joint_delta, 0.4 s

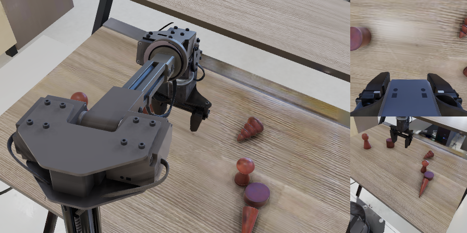R joints 15 13 10 3 64 8, 331 88 86, 3 3 -100, 9 -100 -3, 51. Camera -27 -108 585, 55 31 -78, 49 -87 0

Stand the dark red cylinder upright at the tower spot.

R561576395492541663500
